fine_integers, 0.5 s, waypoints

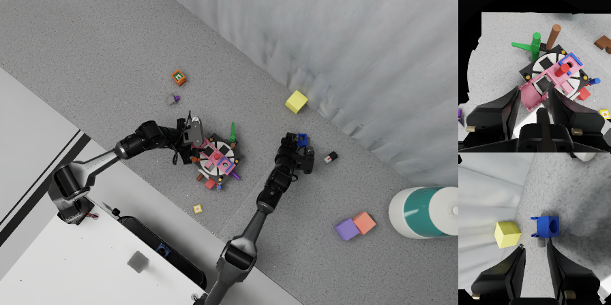R 636 -176 47, 74 13 -66, -57 -40 -71, 32. L 428 62 118, 42 -39 -82, -68 -73 0, 45. Camera 274 -165 1503, 13 9 -99, 61 -79 1
63615,-17635,4654,-20967,12795,-8338,3213,42825,6199,11823,26105,-10271,8200,4465

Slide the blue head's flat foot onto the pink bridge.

64412,-17532,2991,-21066,12807,-8219,3228,42822,6202,11840,26115,-10287,8221,4430
